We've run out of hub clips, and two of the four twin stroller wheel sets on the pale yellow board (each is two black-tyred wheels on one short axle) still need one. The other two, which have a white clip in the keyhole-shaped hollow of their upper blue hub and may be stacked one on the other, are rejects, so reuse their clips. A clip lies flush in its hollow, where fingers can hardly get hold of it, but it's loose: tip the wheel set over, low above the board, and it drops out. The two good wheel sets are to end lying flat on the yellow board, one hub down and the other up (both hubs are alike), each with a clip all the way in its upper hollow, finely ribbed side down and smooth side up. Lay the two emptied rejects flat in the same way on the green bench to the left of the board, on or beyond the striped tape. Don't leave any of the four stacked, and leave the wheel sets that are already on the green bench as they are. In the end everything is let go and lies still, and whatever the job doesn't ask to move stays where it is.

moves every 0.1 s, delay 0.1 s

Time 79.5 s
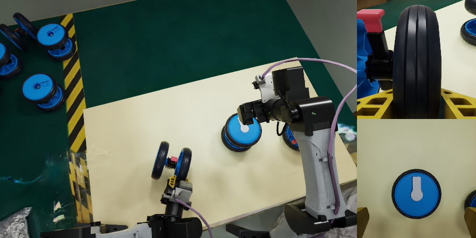C570 R562664324491590543597498526093 L501708277517534593595518476033

L489488504516495537490
L489486503517496537490
L488484504516496534490
L487483504516496531490
L487481504515496526490
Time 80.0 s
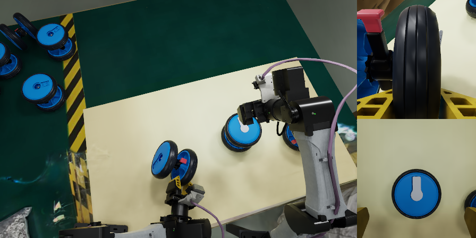C570 R562664324491590543597498526093 L502710277508532594583550476033

L487481503515496522490
L487480503514496516490
L488480503513496512490
L488479504513496509490
L489479504513496508490
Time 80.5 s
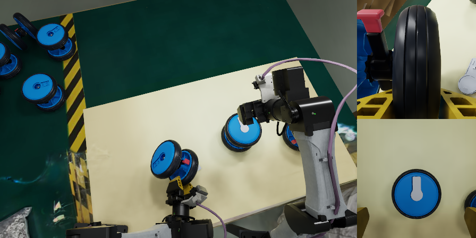C570 R562664324491590543597498526093 L502710277504530595572565477033

L490479504513496507490
L491480504512496506490
L492483503510497504490
L494486502508497502490
L495490502506498501490
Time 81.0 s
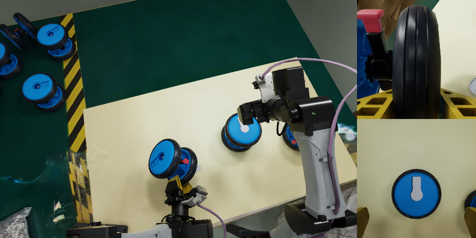C570 R562664324491590543597498526093 L500707277501524597568571482033

L497492501504498500490
L498495501503499499490
L499497501
hold
hold
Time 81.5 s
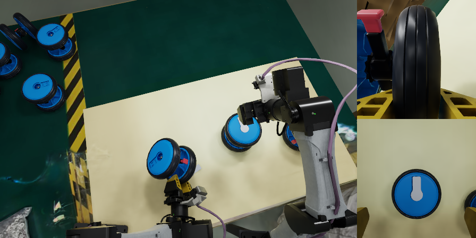C570 R562664324491590543597498526093 L499705278499519598567573487033

hold
hold
L499502500
L498502500
L498501500
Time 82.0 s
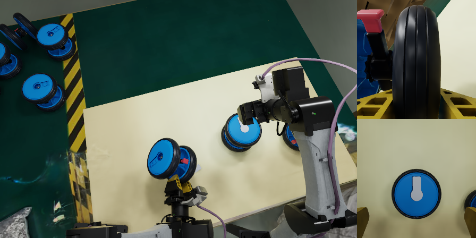C570 R562664324491590543597498526093 L500705278499519598569572487033

L499501499
hold
hold
L501490500498500492490
L501481500496500484490
L499471504493499473490
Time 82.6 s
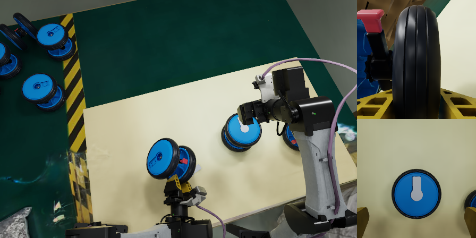C570 R562664324491590543597498526093 L499704278499519598570570487033

L497467508489498466490
L487477523484494464490
L478489536480490465490
L470499543477488466490
L468505542476489466490
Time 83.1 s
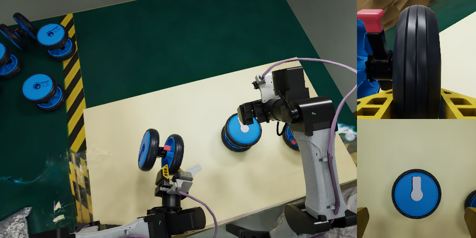C570 R562664324491590543597498526093 L491690286498528596594534492033

L467504536477491463490
L467502531478492461490
L467499524481493460490
L469497520484494458490
L471494515487495457490
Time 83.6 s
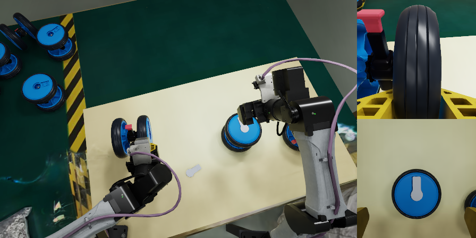C570 R562664324491590543597498526093 L469686302493549587598489514033

L473490513490495455490
L477486515494496454490
L481483518498497453490
L484481527503499452490
L486478536507500451490
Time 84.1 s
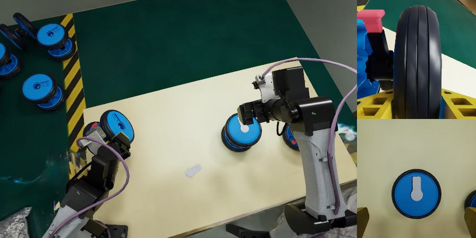C570 R562664324491590543597498526093 L446683307498557582576448538033

L483473547514503452490
L479467556520504454490
L473469560524507459490
L469469559527509464490
L462469550530511470490
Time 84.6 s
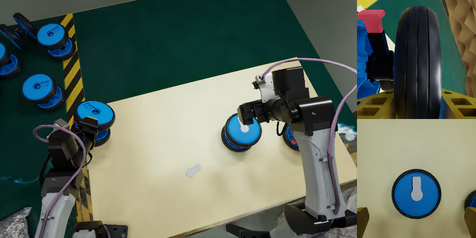C570 R562664324491590543597498526093 L423685322505551586533418547033

L457468542532513475490
L453469528533514481490
L451470518533515486490
L452474502531517490490
L453477492530518494490
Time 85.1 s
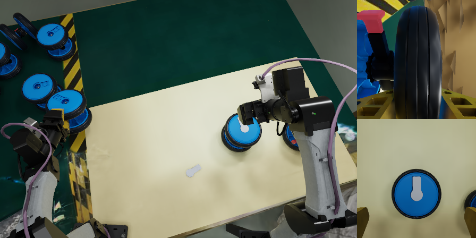C570 R562664324491590543597498526093 L394690332506531595501405531033

L462480481527519498490
L472484476524520501490
L487487476521520504490
L496490478518521506490
L505496481515520507490
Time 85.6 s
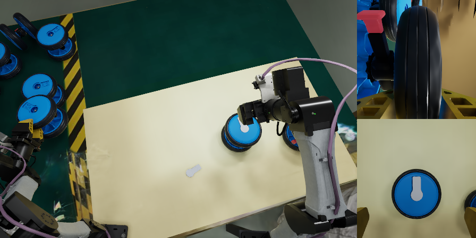C570 R562664324491590543597498526093 L370693324505514599490402514033

L508501484512519507490
L513508488510518507490
L516514492509517507490
L519515494508516507490
L520514495507515507490
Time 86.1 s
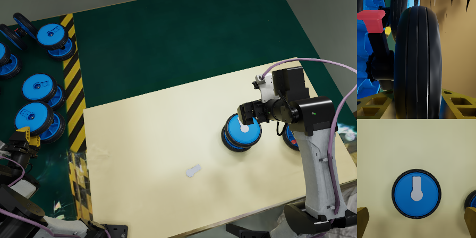C570 R562664324491590543597498526093 L365700320510506599490401507033

L519509495507514508490
L517506496508513509490
L516506496507513508490
L516508496507513507490
L517509495506513507490
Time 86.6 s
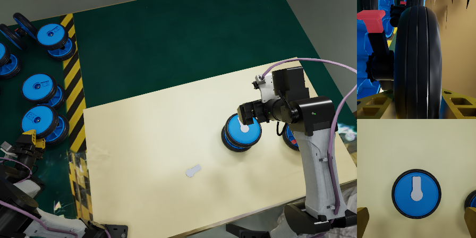C570 R562664324491590543597498526093 L366707320511505599491401506033

L517509495506512507490
L517508495506512507490
L517508495505512506490
L517507495504512505490
L517505495503511503490
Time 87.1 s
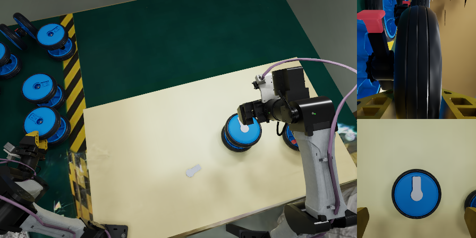C570 R562664324491590543597498526093 L366711320512503599494400504033

L516505495503511503490
L516505495502511502490
L516504495502511502490
L516504495502511502490
L516504496502511502490
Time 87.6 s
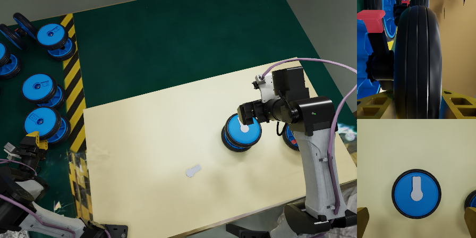C570 R562664324491590543597498526093 L366711319513502599496400503033

L515503496501510501490
L514502498500509500490
L513501498500508499490
L510501499499506499490
L506501499499504499490
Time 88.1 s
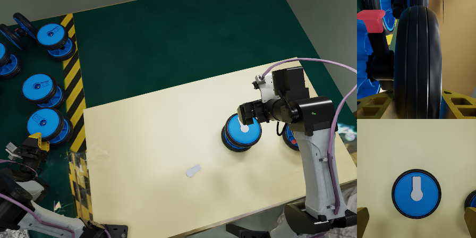C570 R562664324491590543597498526093 L369712318519500598498400501033

L503501500
hold
hold
hold
L500501500499500498524
L500501500499500498524
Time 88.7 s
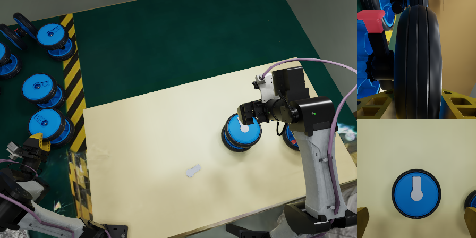C570 R562664324491590543597498526093 L370712318521500598499400501033

L500501500499500499522
L497499501
L496498501501497502500
L496497501502497502500
L496496501502497502500
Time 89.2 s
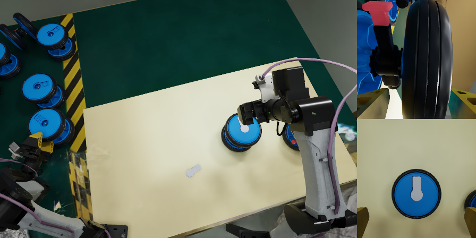C570 R562664324491590543597498526093 L371713318524502597495400503055

R493507500498495497500 L493497489502498502505
R486514499497490495500 L490498478501498502505
R474526496495480489495 L490499466501499501508
R464537494493473485495 L491499458500500501506
R458543493493466482492 L491495467500501502506
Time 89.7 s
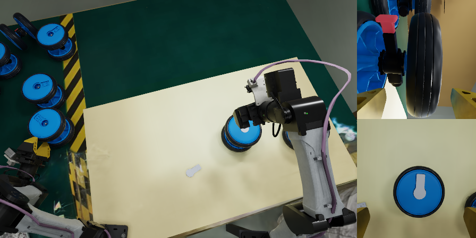C570 R560666323491591540594495532092 L367713313520501598495400502062

R457545493493463481492 L490493476499502503500
R459547491493461480492 L486492492497501503500
R461547489494460480493 L480494501494499502500
R463546485494460481492 L478493505491498502500
R465544482494460481493 L478495505489496501500
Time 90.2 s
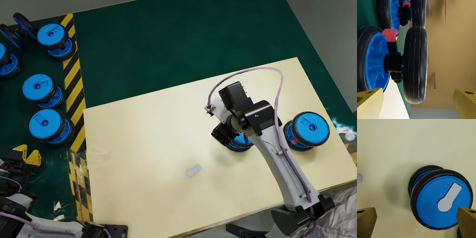C570 R540685315497597524563483576077 L360710305517504598499400504068

R467543480494459481492 L484496501487496500500
R469544477493459481493 L489499498485496499500
R472544474492459481492 L497497494484498499500
R474543472492459481494 L503494491483499499500
R478541470492459481492 L511491487483501499500
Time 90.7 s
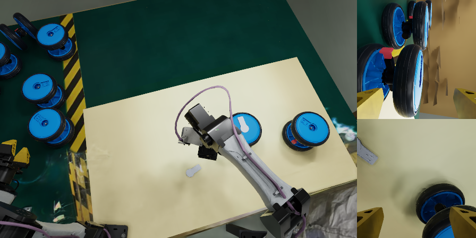C570 R527701305508598517514482597063 L354704307513518597503402518068

R481539469492460481494 L517489484483503499500
R486535472493464483494 L523489482484504498500
R489532475493467484500 L526489481485505498500
R494526479494473486495 L526491481488505497500
R496523482495476487500 L525491482489505497500
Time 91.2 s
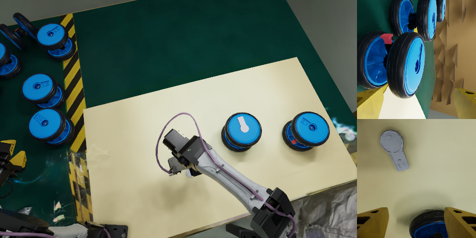C570 R518713293519597515466492594053 L359697302516535592507406534068

R499518485495482489500 L521492485492504498500
R500515488496486491500 L517492488494503498500
R502511492497491493500 L511493491496502499500
R504509494497494494500 L506494494
R504507496497496495500 L503495496
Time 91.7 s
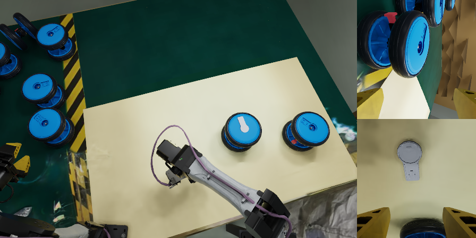C570 R516717289523596517450497586051 L365696299520542588507409542068

R504507496497497495500 L501495497
R504507496497497495500 L500494498
R504507496497498495500 L500494498
R504505496498498496500 L500494499
R504502496498499497500 L500496499
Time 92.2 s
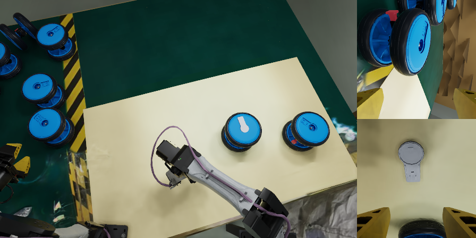C570 R517719289525595516448499585051 L366695298521543588507410543068

R503500496 L500497500
R503500497
R502500498
hold
hold
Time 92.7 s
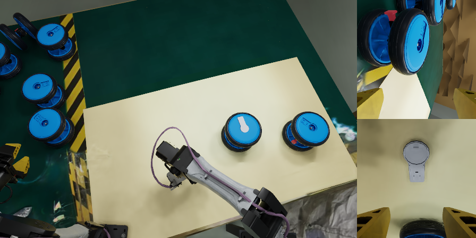C570 R517719288527595515447501585051 L366694298520543588507410543068

hold
hold
R500512501503499496500
R500524502505499492500
R500533503507499489500
R499535505509500490500
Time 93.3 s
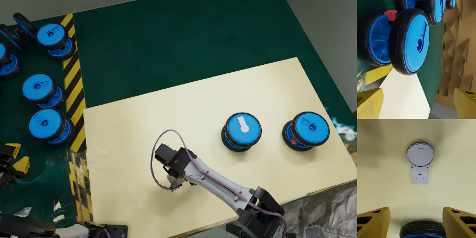C570 R518723287532593517445504583051 L366694298520543588507410543068

R499525508509501494500
R498516509509502498500
R497511509507502500500
R497511507506502501500
R497513505504501501500
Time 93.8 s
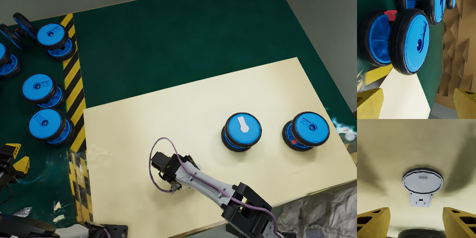C570 R519732287540589522444505583051 L366694298520543588507410543068

R498513503503501501500
R497509504503502502500
R497506504503502502500
R497504503502502502500
R498504503502501502500
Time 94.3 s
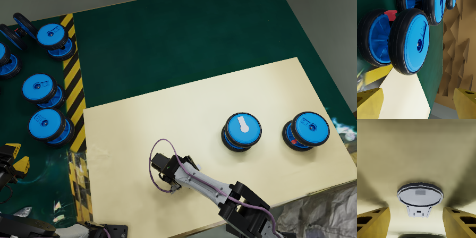C570 R518735288541588524444504583051 L366694298520543588507410543068

R498504503
R498504503
R498504502
R498504501
R498504501
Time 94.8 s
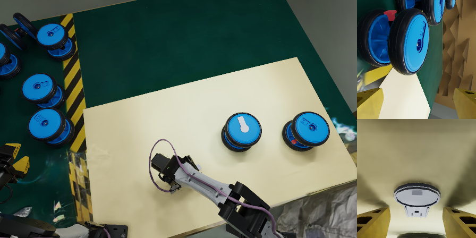C570 R518735288541588525444502583051 L366694298520543588507410543068

R499503500
R499503500
R498504500500501502495
R498504500499501502495
R499503499499501502492
R500503499498501501492
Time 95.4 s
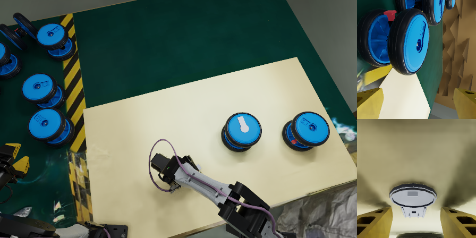C570 R518735289540587527444500583045 L366694298520543588507410543068

R500503498498501501492
R500503497498501501492
R500503497498501501492
R500502497498501501492
R500503497498501501492
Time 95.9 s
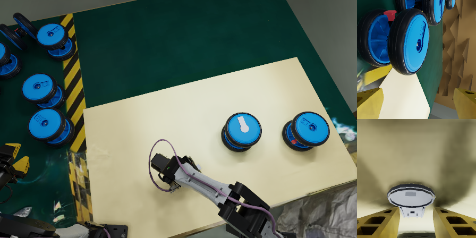C570 R518735289540587527444500583031 L366694298520543588507410543068

R499503497498501501492
R499489498498501501492
R499475498498501501492
R499454499499501502492
R498435502501500503495
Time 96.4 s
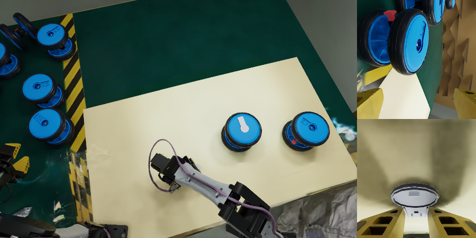C570 R518734288540588525445502583021 L366694298520543588507410543068

R498417504505502509495
R500405503507504515506
R498426503504511525500
R496452504501517532500
R490482505496521536500
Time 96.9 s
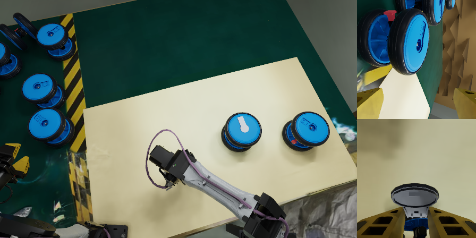C570 R514711290525593526450489586021 L366694298520543588507410543068

R481499507494522540500
R471502509494521544500
R465496513495520548500
R462484517497519551500
R461476519498517553500
